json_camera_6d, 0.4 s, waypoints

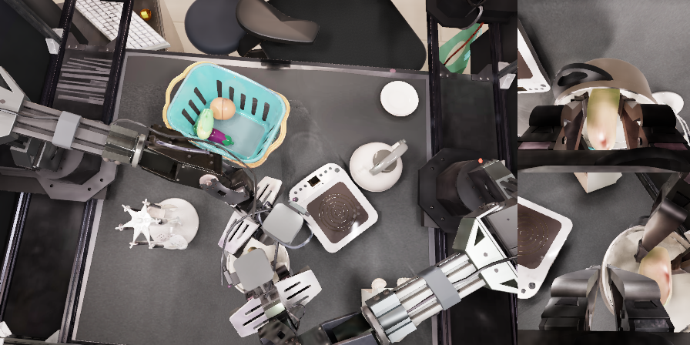R 33 131 588, 49 61 63, -54 78 -33, 5. L 11 189 577, -15 -19 97, -87 48 -4, 29. Camera 758, 0 -20 -98
{"right": {"position": [0.033, 0.131, 0.588], "rotation": [0.682, 0.179, -0.709, -0.541, 0.775, -0.326], "gripper": 0.005}, "left": {"position": [0.011, 0.189, 0.577], "rotation": [0.460, 0.854, 0.241, -0.875, 0.483, -0.043], "gripper": 0.029}}

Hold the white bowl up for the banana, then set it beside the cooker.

{"right": {"position": [0.033, 0.131, 0.588], "rotation": [0.683, 0.180, -0.708, -0.542, 0.775, -0.326], "gripper": 0.000}, "left": {"position": [0.012, 0.187, 0.581], "rotation": [0.461, 0.853, 0.245, -0.875, 0.483, -0.033], "gripper": 0.041}}
